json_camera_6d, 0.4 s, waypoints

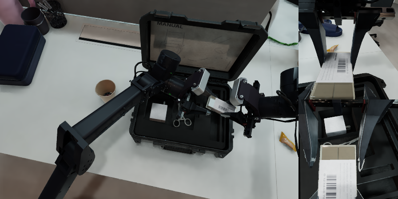R 234 29 633, -68 6 73, 37 -83 42, 38. L 187 15 638, 90 43 2, -38 82 -42, 56. Camera 778, 0 -42 -91
{"right": {"position": [0.234, 0.029, 0.633], "rotation": [-0.633, -0.550, -0.545, 0.366, -0.832, 0.416], "gripper": 0.038}, "left": {"position": [0.187, 0.015, 0.638], "rotation": [0.195, -0.367, -0.910, -0.384, 0.825, -0.415], "gripper": 0.056}}

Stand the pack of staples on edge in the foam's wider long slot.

{"right": {"position": [0.234, 0.029, 0.633], "rotation": [-0.633, -0.551, -0.544, 0.367, -0.832, 0.415], "gripper": 0.031}, "left": {"position": [0.190, 0.016, 0.638], "rotation": [0.195, -0.365, -0.911, -0.383, 0.826, -0.413], "gripper": 0.041}}
